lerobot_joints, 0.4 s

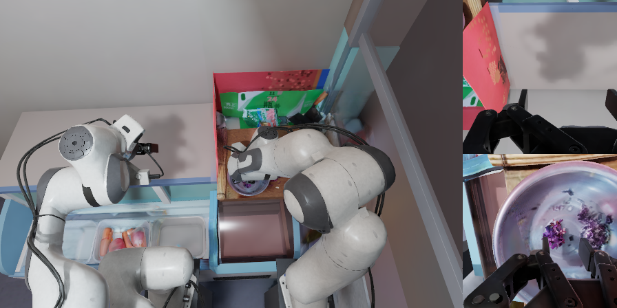R joints 26 7 0 -148 23 157 98, 408 -49 69, -1 16 -99, 100 -9 -2, 39. L joints 3 -64 9 -160 4 126 4, 345 314 405, 48 0 -88, -3 100 -2, 87. Camera -102 -1 1136, 51 2 -86, 0 -100 -2
{"right_j1.pos": 25.7, "right_j2.pos": 7.5, "right_j3.pos": -0.1, "right_j4.pos": -148.4, "right_j5.pos": 22.5, "right_j6.pos": 157.2, "right_j7.pos": 98.3, "right_grip.pos": 45, "left_j1.pos": 3.3, "left_j2.pos": -63.6, "left_j3.pos": 8.8, "left_j4.pos": -160.3, "left_j5.pos": 3.5, "left_j6.pos": 125.6, "left_j7.pos": 4.2, "left_grip.pos": 99}

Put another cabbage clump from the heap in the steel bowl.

{"right_j1.pos": 24.3, "right_j2.pos": 11.6, "right_j3.pos": -4.7, "right_j4.pos": -137.5, "right_j5.pos": 11.7, "right_j6.pos": 149.1, "right_j7.pos": 104.0, "right_grip.pos": 45, "left_j1.pos": 3.3, "left_j2.pos": -63.6, "left_j3.pos": 8.8, "left_j4.pos": -160.3, "left_j5.pos": 3.5, "left_j6.pos": 125.6, "left_j7.pos": 4.2, "left_grip.pos": 99}
